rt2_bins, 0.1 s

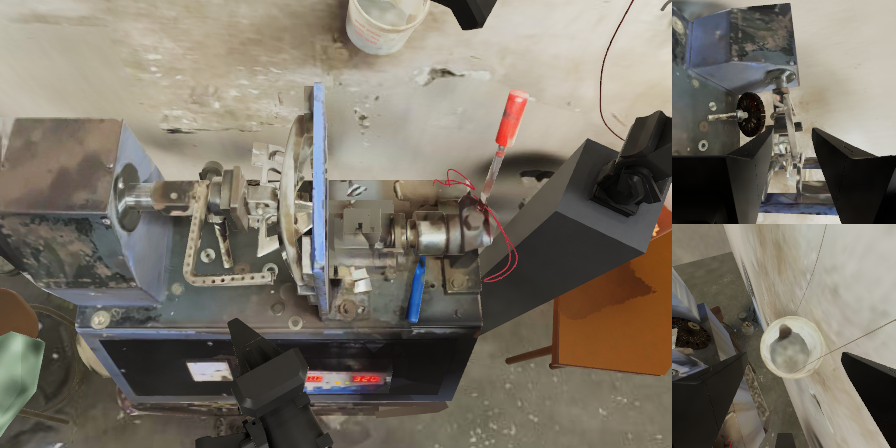R 350 -310 282, 76 0 -65, 0 -100 0, 86. L 344 153 217, 85 -51 -14, 2 -22 97, 35. Camera 228 166 757, 15 -29 -95, -88 -48 0

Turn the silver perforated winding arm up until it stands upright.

0 128 128 128 128 128 128 0 136 120 126 122 128 126 149
